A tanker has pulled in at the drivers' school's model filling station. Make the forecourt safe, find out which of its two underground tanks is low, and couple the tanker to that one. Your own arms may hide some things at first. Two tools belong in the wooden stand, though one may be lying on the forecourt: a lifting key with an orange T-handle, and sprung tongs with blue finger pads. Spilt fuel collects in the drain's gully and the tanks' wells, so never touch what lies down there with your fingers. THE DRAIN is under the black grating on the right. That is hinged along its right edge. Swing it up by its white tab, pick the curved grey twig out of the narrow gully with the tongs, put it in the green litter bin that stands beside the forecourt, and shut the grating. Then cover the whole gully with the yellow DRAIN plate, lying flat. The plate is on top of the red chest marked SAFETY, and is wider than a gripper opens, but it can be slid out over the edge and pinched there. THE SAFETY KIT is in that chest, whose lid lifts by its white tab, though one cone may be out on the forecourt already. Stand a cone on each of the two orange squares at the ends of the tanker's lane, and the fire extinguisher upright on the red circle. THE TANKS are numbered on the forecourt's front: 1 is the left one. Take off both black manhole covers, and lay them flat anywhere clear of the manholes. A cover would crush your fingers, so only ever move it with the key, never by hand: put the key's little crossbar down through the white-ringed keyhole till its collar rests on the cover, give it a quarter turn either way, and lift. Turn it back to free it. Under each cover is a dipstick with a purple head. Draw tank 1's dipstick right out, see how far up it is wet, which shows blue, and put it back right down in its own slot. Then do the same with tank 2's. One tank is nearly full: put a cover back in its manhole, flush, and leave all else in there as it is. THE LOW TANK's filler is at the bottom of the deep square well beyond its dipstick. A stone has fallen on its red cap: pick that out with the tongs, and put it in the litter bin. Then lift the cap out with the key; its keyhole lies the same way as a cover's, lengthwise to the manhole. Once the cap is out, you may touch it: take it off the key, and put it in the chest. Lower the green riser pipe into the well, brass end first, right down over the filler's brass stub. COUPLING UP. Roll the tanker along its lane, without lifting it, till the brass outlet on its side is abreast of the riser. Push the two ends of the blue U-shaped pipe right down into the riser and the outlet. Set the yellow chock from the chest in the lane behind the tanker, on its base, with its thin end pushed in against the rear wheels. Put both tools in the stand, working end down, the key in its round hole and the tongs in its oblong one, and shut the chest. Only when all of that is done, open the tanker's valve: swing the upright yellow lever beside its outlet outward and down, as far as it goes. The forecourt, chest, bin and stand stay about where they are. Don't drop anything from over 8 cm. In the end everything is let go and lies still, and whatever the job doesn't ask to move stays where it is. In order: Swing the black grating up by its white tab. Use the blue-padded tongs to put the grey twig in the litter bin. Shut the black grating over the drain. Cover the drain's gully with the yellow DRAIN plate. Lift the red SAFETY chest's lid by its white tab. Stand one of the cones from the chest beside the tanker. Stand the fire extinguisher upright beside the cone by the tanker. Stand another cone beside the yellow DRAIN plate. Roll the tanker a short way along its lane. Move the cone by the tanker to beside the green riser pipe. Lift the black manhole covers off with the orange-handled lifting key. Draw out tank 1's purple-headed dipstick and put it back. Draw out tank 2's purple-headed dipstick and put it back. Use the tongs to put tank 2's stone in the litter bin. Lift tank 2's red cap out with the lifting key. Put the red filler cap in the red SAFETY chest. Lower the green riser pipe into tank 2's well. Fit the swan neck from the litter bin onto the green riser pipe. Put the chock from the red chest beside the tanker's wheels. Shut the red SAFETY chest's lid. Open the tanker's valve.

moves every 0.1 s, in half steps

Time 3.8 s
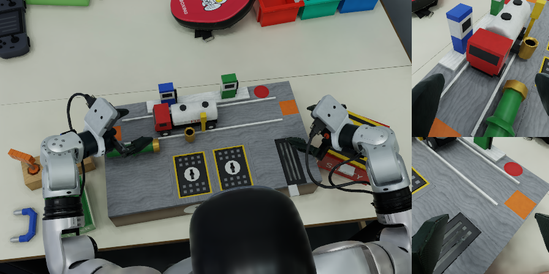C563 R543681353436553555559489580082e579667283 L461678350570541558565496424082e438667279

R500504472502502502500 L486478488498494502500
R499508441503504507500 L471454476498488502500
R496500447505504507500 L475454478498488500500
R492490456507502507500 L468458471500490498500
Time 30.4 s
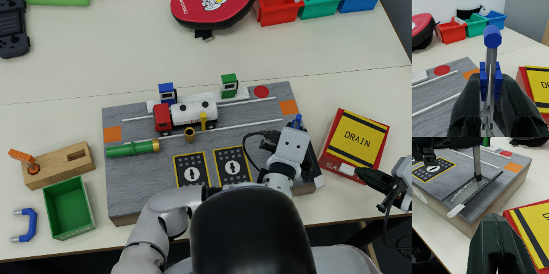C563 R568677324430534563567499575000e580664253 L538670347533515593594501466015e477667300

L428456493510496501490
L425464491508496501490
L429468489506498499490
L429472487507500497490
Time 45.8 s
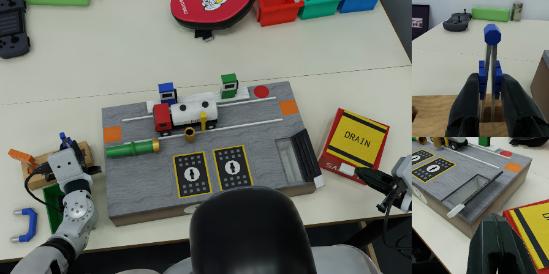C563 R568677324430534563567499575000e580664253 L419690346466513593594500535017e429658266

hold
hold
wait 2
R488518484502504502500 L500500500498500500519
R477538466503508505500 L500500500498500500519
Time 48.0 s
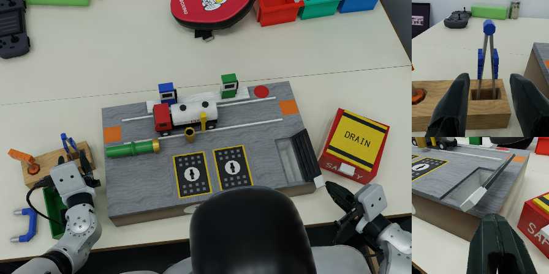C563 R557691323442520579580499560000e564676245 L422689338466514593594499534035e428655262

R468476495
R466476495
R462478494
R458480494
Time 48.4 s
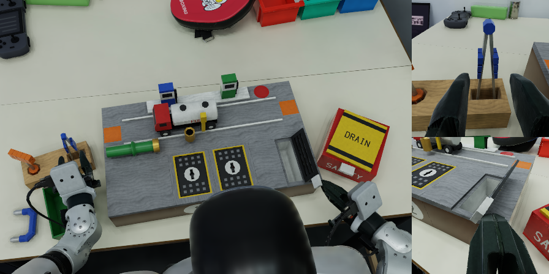C563 R554687322442522578580498560000e563674243 L422689338466514593594499534035e428655262

R456486494
R454490493
R455500491
R455506491
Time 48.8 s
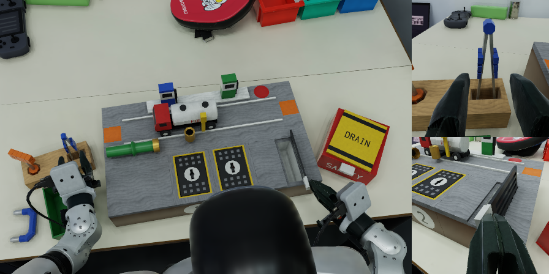C563 R547685321441521578580499560000e561674240 L422689338466514593594499534035e428655262

R457514492
R461518492
R471514494
R477514495
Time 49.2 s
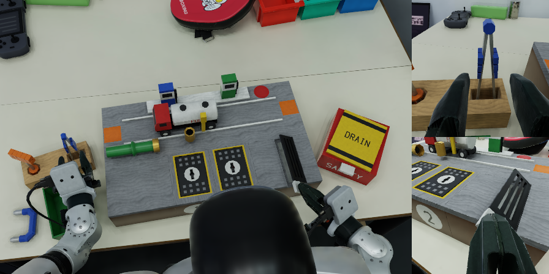C563 R542687321441521578580499560000e558674239 L422689338466514593594499534035e428655262

R481516495
R481520495
R484516496
R486516498
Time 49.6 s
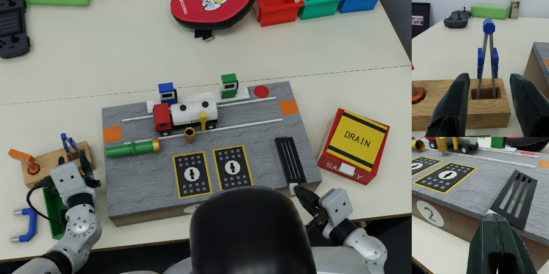C563 R541690320441521578580499560000e557675239 L422689338466514593594499534035e428655262

R486516498
R486518498
R486512498
R486506498
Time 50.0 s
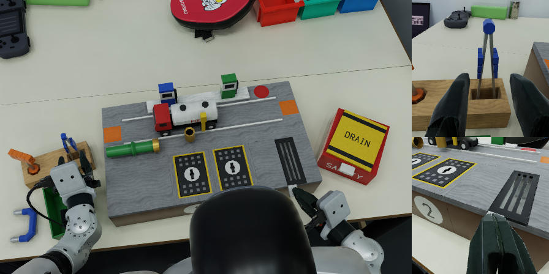C563 R541692320442521578580499560000e556675239 L422689338466514593594499534035e428655262

R488504498
R488504498
R488504498
R488504498
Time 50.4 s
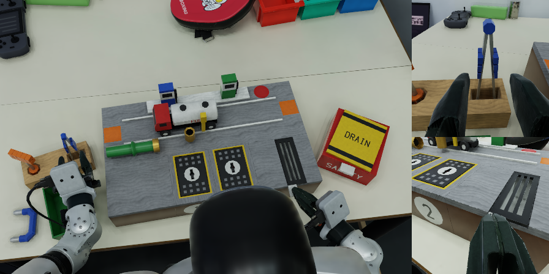C563 R540692320442520579580498560000e555675239 L422689338466514593594499534035e428655262

R490504499
R494504497
R496504497
R498504498
R498504498
R500504498
hold
R501492490
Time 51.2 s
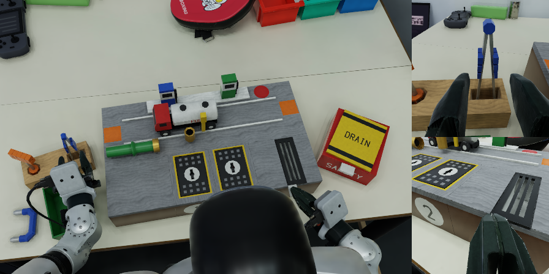C563 R539692320442520579580498560000e555675239 L422689338466514593594499534035e428655262

R503482482
R503472478
R507462481
R511450494502506516500
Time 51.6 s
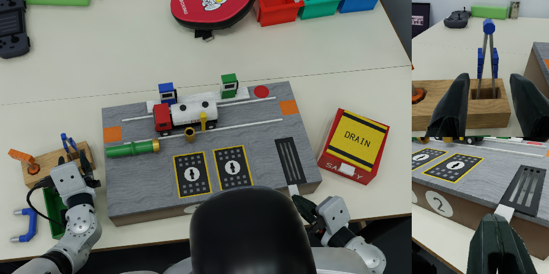C563 R540691316442525577580501560000e555673236 L422689338466514593594499534035e428655262

R518448503496512530500
R535452525491516535500
R550456544491516533500
R551462550492514527500
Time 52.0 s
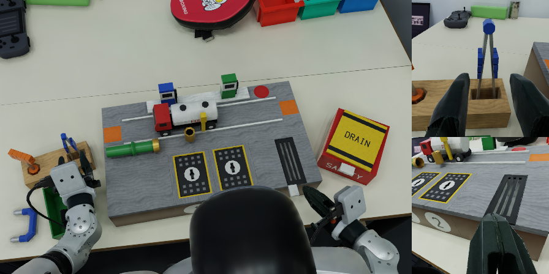C563 R544686319443522579582517554000e559673237 L422689338466514593594499534035e428655262

R555470555490514529500
R558476559490514529500
R558478559490514527500
R558480559488514529500
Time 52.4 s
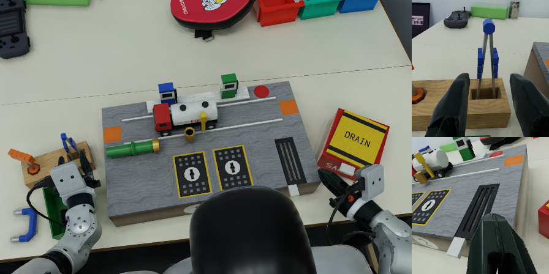C563 R554685329446523581582535545000e567675248 L422689338466514593594499534035e428655262

R559480563485514530500
R549482552488512527500
R551482552486514528500
R554482557481514530500
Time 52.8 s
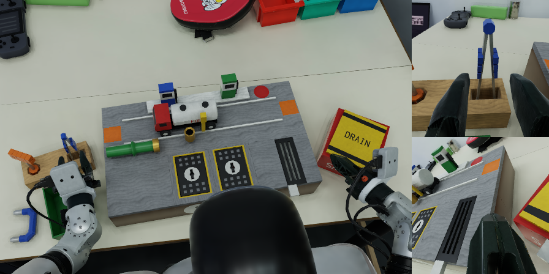C563 R562686338447526581578552534000e573675259 L422689338466514593594499534035e428655262

R557480565477514531500
R554484561473516532500
R550484556472516528500
R545486551470514526500
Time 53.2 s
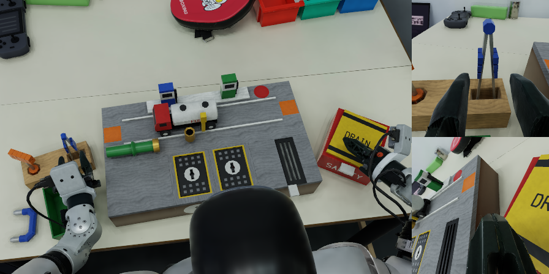C563 R570686348449535579571569516000e578671273 L422689338466514593594499534035e428655262

R541486549467514515500
R538488546466514509500
R532490541468512497500
R531490539469512489500
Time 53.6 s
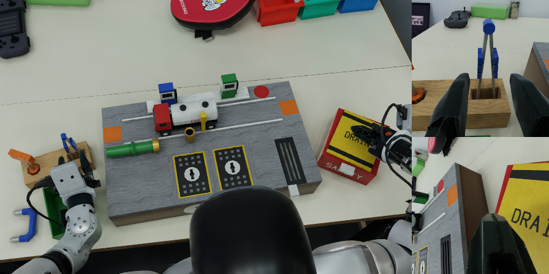C563 R575687354452551571570572495000e580663286 L422689338466514593594499534035e428655262

R531496535471514478500
R535498534474516470500
R536498532479516465500
R537494534481516463500e492460537
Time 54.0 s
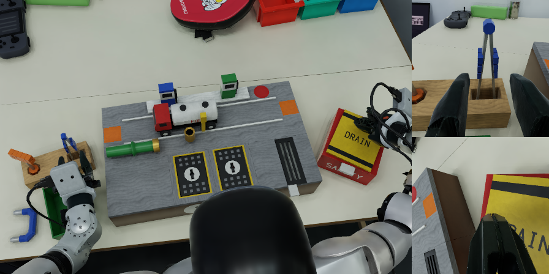C563 R579689359467571562580556478000e578657295 L422689338466514593594499534035e428655262

R537492536486516459500e491464533
R531492537489516462500
R522486542495516465500
R520488541495516465500
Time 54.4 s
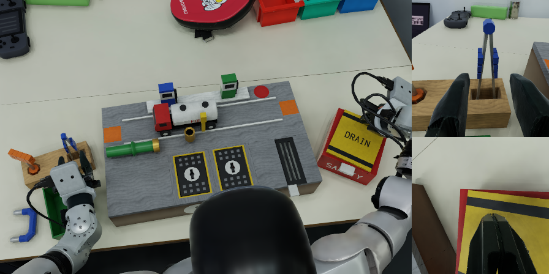C563 R583692363490584554589532467000e576653301 L422689338466514593594499534035e428655262

R522484532502514474500
R524488528502514476500
R520484531505514477500
R519482533504514474500
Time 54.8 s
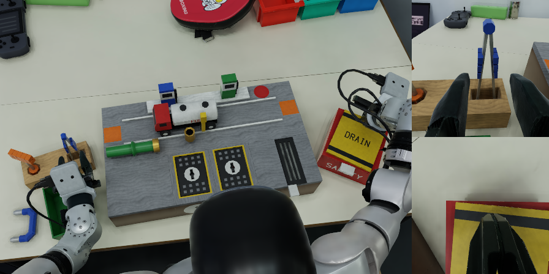C563 R586694365506587549591516461000e572653304 L422689338466514593594499534035e428655262

R516478527507510483500
R514478526508510485500
R512484526509510483500
R512484528507512479500
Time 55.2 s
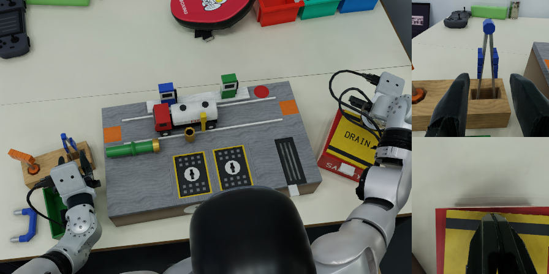C563 R587696366515587547590507458000e571654306 L422689338466514593594499534035e428655262

R512482530507512479500
R508478525508508485500
R507476519509506493500
R506474517510504498500
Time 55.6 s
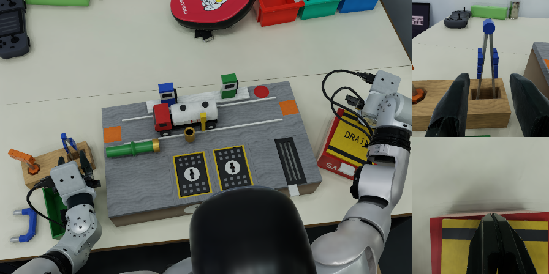C563 R588697367524586545589498455000e568655307 L422689338466514593594499534035e428655262

R501474518510502499500
R501474520512502500500
R501474518512502500500
R502476516510502499500
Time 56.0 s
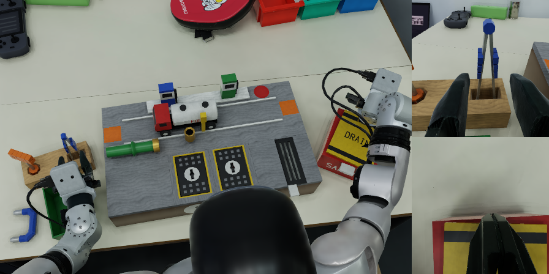C563 R589696368525585547589499454000e568654307 L422689338466514593594499534035e428655262

R500482512506502501500
R499492506
hold
hold
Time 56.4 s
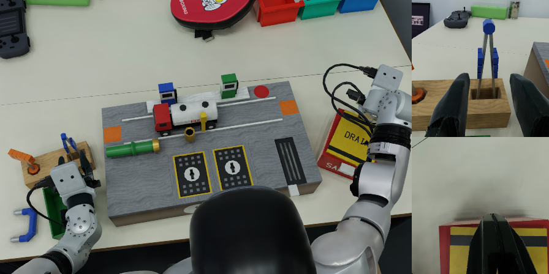C563 R588694369525584548589500454000e568654308 L422689338466514593594499534035e428655262

hold
R504510501
R506518501
R508520499
R508518497
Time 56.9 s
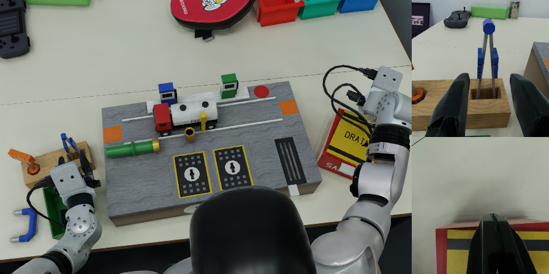C563 R589696370525584549589500454000e568654308 L422689338466514593594499534035e428655262

R505516497
R503514496
R500512498
R500508498
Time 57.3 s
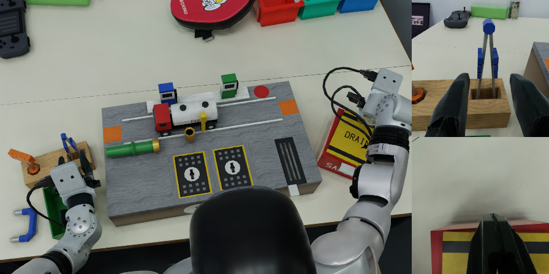C563 R590697370526583549588500453000e568654307 L422689338466514593594499534035e428655262

R496508487
R491508476
R482504473
R470504473501496506500
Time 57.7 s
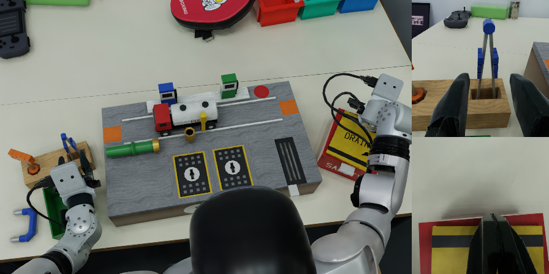C563 R590698366529583548588497452000e569659304 L422689338466514593594499534035e428655262

R470506473499496506500
R471506476499496506500
R475508478497496506500
R480510483497496506500
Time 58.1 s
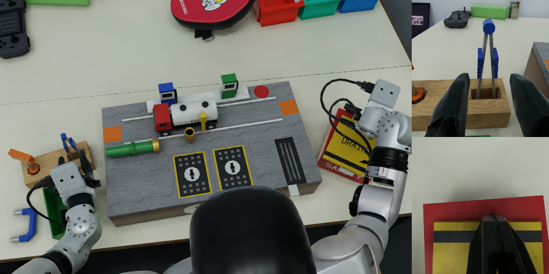C563 R588697363529582549588498453000e569664301 L422689338466514593594499534035e428655262

R482510485497498506500
R482512483497498506500
R481512481497498506500
R481512479497496506500
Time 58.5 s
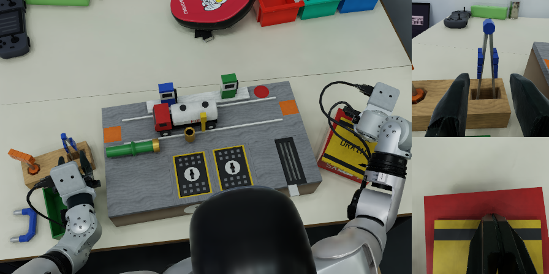C563 R587697361529582549588498452000e569666300 L422689338466514593594499534035e428655262

R482512483497496506500e510506485
R485514490495496505500e512500488
R487512494495496505500
R487514494495498505500
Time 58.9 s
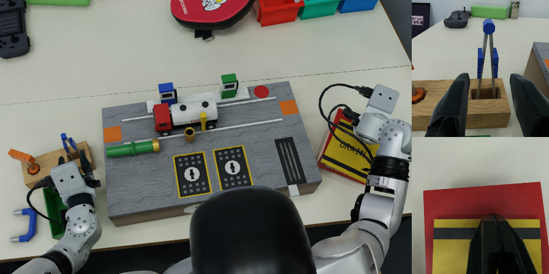C563 R586697359529582549588498452000e571666298 L422689338466514593594499534035e428655262

R487514494497498506500
R489514494497498506500
R491512495495496505500
R491512495495496505500
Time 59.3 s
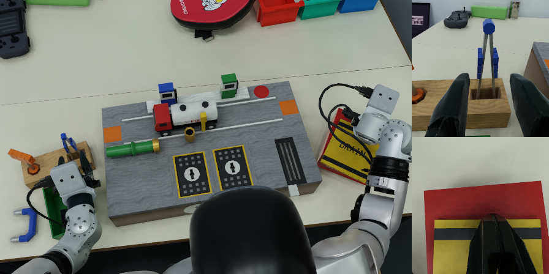C563 R586697359529582549587498451000e571666298 L422689338466514593594499534035e428655262

R493512495495498503500
R493510495
R493510495
R493510495
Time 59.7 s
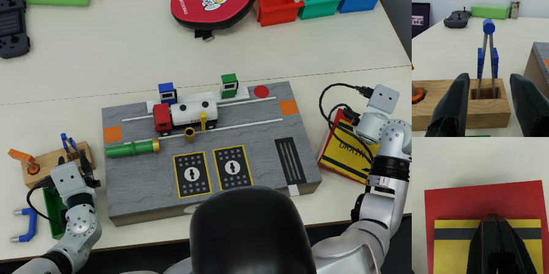C563 R586697359528582549587499451000e571666298 L422689338466514593594499534035e428655262

R494510497
R494510497
R494510497
R495510495
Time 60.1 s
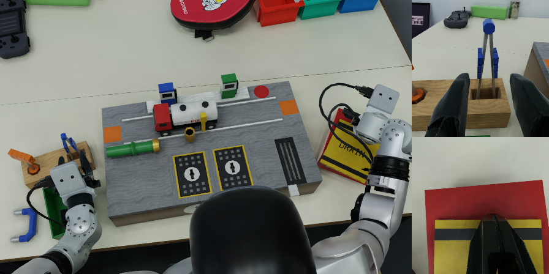C563 R586697359528583549587499451000e571666298 L422689338466514593594499534035e428655262

R495510495
R495510495
R495498495
R495486495
R495472509
R500458526502498502500
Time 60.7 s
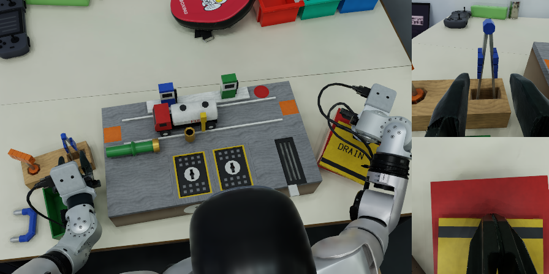C563 R584696359525585547589499454000e570665299 L422689338466514593594499534035e428655262

R508452525518504501500e512482502
R514458514530510500500
R505458497544512502500
R502450486548510505500
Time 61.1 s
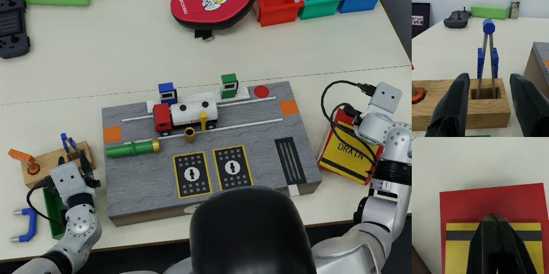C563 R584693359525579556588507452000e572667294 L422689338466514593594499534035e428655262

R501448464551510508524
R501446450551508510524
R499458441549506513516
R500454445550504516500
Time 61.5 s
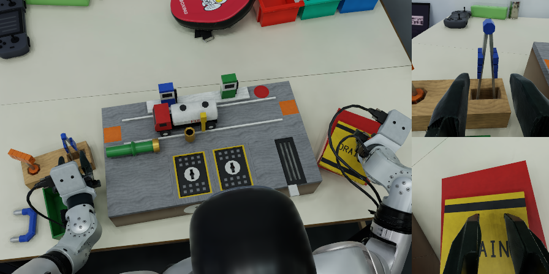C563 R583691349522568570585522452023e571676280 L422689338466514593594499534035e428655262

R501466450546504519500
R507466453544506519500
R513472455540506520500
R517480454536506519500
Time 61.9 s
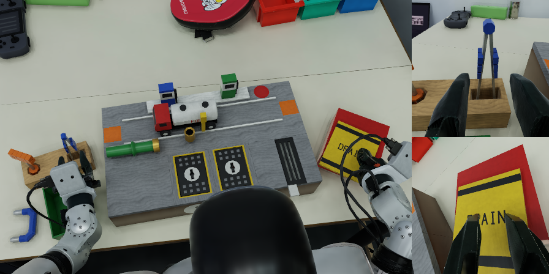C563 R580689340511553584579547460023e566681264 L422689338466514593594499534035e428655262

R516484458531506521500
R516488460529506522500
R513492464527506524500
R513496466524506526500
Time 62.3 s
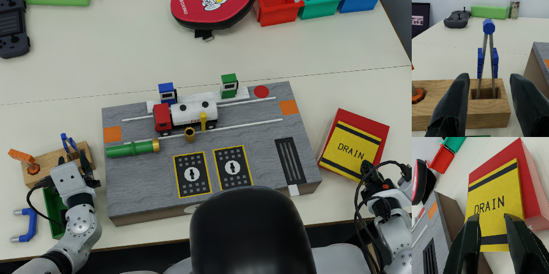C563 R580688332502537593566569471023e560682254 L422689338466514593594499534035e428655262

R515502466522506528500
R515504466520506527500
R511506467518506529500
R509504467518506531500
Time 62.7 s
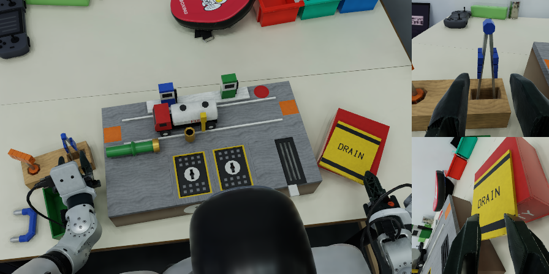C563 R580690327498526597551584479023e555682250 L422689338466514593594499534035e428655262

R509504469519506533500
R507508469519506535500
R506514473517506535500
R506516475517506535500
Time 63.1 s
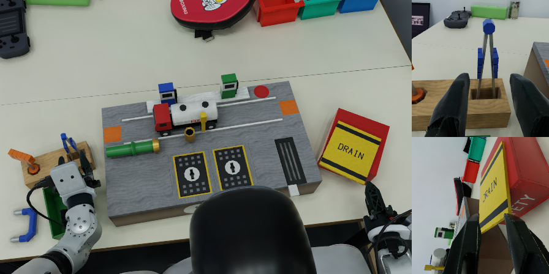C563 R579692322495514599530595488023e552682248 L422689338466514593594499534035e428655262

R507510483511506522500
R508512487509506520500
R505514493508504517500
R505518493507504519500
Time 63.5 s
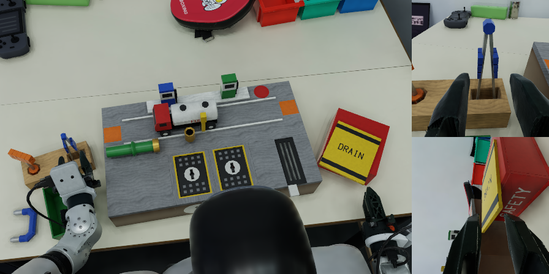C563 R579695321496507600516599493023e551682248 L422689338466514593594499534035e428655262

R505510497506504513500
R506512499504504511500
R506512503504504513500
R508516503506504515500
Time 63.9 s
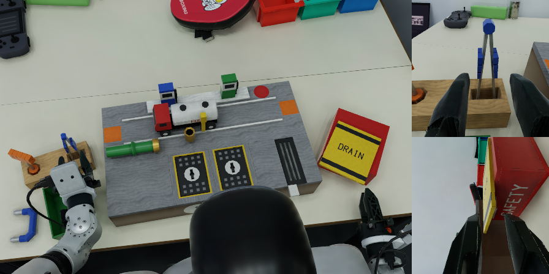C563 R579697321496504600507600497023e551683249 L422689338466514593594499534035e428655262

R508514503506506515500
R508508501503504508500
R506504499
R507500497
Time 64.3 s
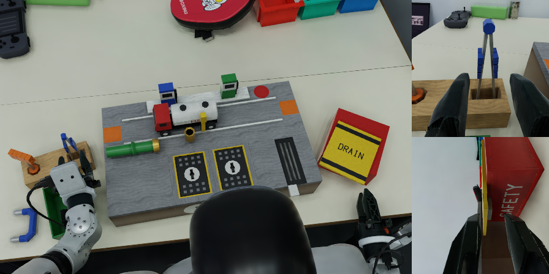C563 R579699322498501600499600499023e551683250 L422689338466514593594499534035e428655262

R506496499
R506496499
R506496499
R506498499
R505498497
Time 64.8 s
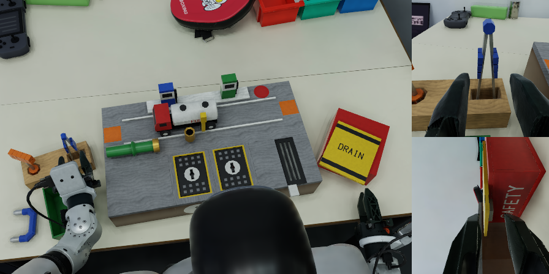C563 R580698322498501600500600499023e551683250 L422689338466514593594499534035e428655262

hold
hold
hold
hold
R496498512
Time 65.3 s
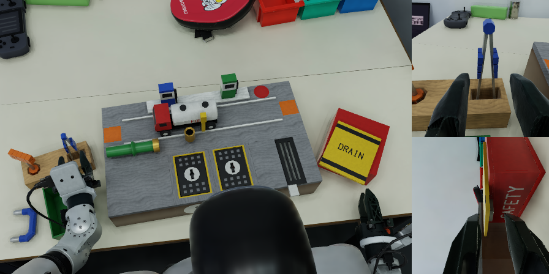C563 R580698321498501600500600499023e551683250 L422689338466514593594499534035e428655262

R495498521502500500500
R492496525
R491498521
R493502517
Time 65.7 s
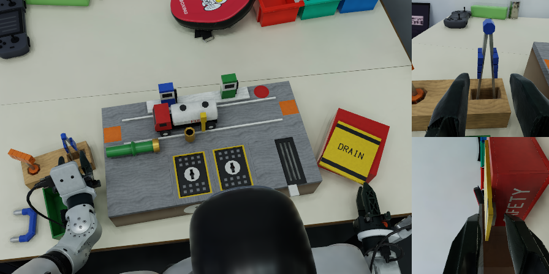C563 R579698325498500600501600500023e551684252 L422689338466514593594499534035e428655262

R495500518
R497500518
R497502518
R498502514
